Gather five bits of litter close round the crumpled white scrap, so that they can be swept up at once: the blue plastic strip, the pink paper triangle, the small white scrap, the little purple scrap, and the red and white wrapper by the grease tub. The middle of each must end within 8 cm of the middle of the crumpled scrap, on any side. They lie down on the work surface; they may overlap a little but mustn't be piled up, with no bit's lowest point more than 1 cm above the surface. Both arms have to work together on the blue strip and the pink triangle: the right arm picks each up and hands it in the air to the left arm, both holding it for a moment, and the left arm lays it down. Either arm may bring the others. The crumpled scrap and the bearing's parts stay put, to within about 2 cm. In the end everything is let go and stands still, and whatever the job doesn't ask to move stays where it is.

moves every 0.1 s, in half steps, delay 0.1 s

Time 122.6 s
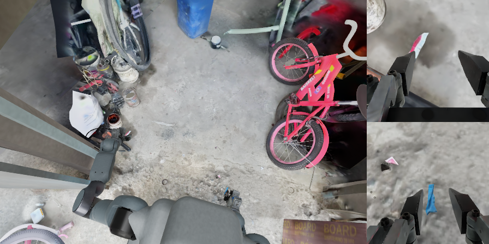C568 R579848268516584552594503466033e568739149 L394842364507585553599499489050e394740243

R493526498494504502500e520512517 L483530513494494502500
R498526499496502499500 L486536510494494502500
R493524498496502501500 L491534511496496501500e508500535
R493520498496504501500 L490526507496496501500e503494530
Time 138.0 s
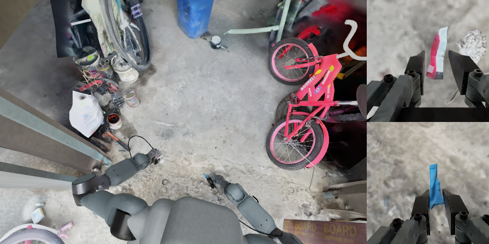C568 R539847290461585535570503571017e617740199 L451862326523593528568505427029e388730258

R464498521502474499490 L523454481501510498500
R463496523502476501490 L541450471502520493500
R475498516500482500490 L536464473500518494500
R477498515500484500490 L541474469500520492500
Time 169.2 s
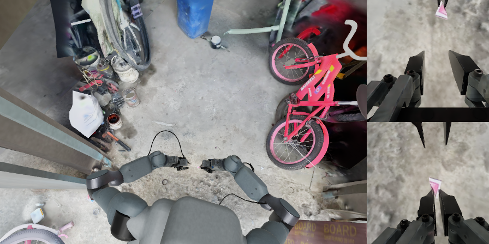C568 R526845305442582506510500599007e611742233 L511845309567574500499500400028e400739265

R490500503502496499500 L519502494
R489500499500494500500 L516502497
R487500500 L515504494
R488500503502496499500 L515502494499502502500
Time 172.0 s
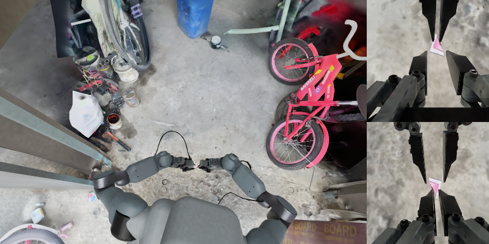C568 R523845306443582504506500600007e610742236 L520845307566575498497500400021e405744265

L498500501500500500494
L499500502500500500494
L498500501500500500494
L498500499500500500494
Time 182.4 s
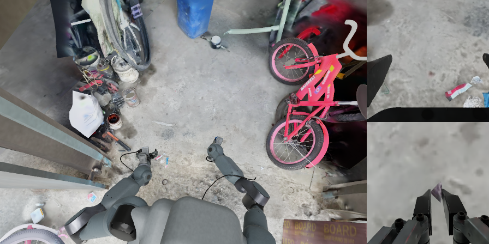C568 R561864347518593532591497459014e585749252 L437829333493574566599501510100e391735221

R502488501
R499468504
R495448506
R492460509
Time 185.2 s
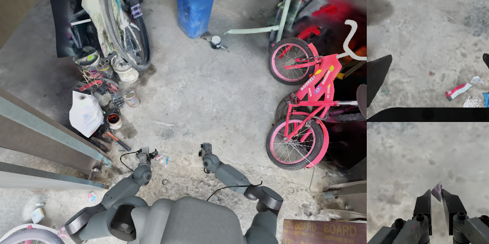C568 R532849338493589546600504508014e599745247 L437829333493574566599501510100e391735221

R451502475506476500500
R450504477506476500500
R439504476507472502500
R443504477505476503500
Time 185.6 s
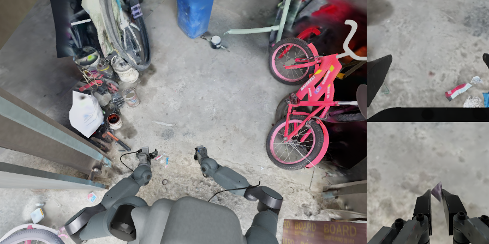C568 R521849334483586548596504527014e599744248 L437829333493574566599501510100e391735221

R443504477505476503500
R439506476507472502500
R448508478507476502500
R450510477506476500500
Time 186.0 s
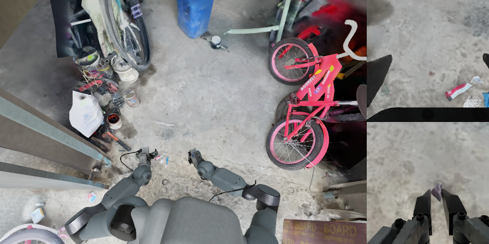C568 R508850329472583547590505544014e598744250 L437829333493574566599501510100e391735221

R443512477506472500500
R446510479505476503500
R450512479505476503500
R445516477506472500500
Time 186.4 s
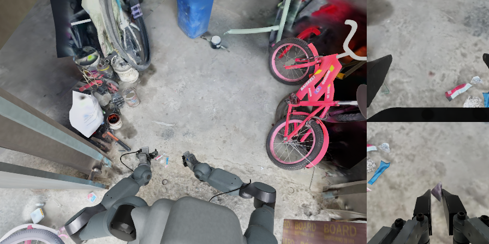C568 R496851325462581545580505560014e594744253 L437829333493574566599501510100e391735221

R453514481506476500500
R453518481507474502500
R450524477509468502500
R447526476509464502500
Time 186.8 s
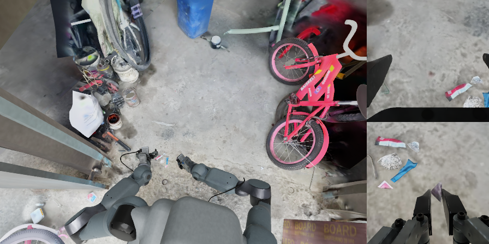C568 R485854321452578540566503575014e589744257 L437829333493574566599501510100e391735221

R454528480509462502500e465508510
R472532490509468502500e468510505
R481534491507476502500
R489534493504486499500
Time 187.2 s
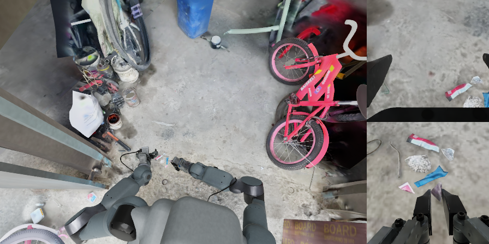C568 R474858317440574532546499589014e583745260 L437829333493574566599501510100e391735221

R498532494
R503522495
R503516495
R503508497500500500514e498512486
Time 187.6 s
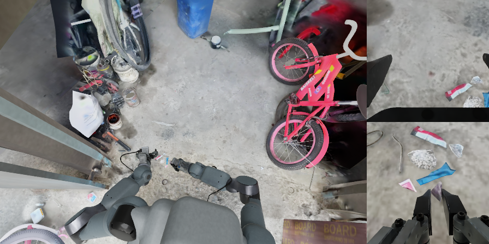C568 R473862317440574530542498591014e578746260 L437829333493574566599501510100e391735221

R501506496500500500511e500510485
R503504495500500500508
R506504498
R506504498
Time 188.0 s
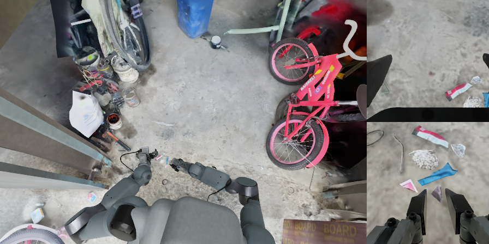C568 R473863316439574530542498591024e578747259 L437829333493574566599501510100e391735221

R506504498
R506504498
R504482499
R503462497
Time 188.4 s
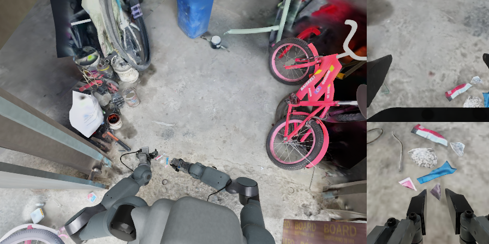C568 R473863317439574530542497591024e578747259 L437829333493574566599501510100e391735221

R511434495498500501537
R516418491499500502537
R518416490499500504540e568480482
R517422487499500502540e560484476
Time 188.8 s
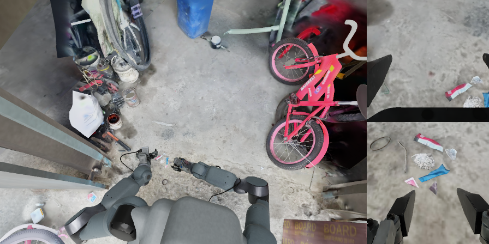C568 R478851315440575529542498591058e589742259 L437829333493574566599501510100e391735221

R507430489499500502538
R498436494499498504524
R496460501499500504510
R498486501
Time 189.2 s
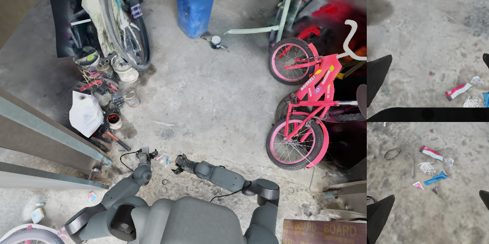C568 R480839313439574528542500591100e598739256 L437829333493574566599501510100e391735221

hold
hold
hold
hold
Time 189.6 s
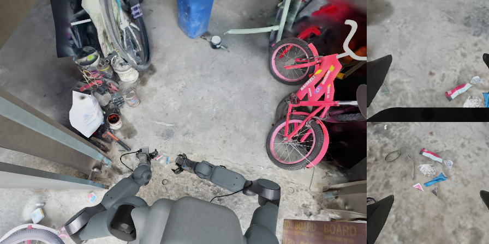C568 R480838313439574528542500591100e599739256 L437829333493574566599501510100e391735221

hold
hold
hold
hold
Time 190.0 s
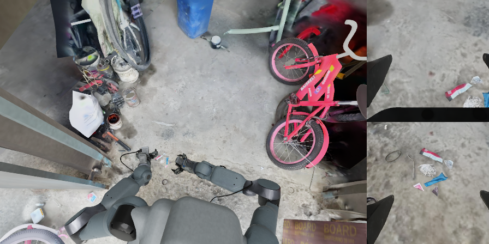C568 R480838313439574528542500591100e599739256 L437829333493574566599501510100e391735221

hold
hold
hold
hold
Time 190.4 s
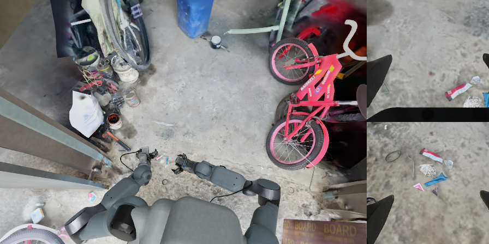C568 R480838313439574528542500591100e599739256 L437829333493574566599501510100e391735221

done
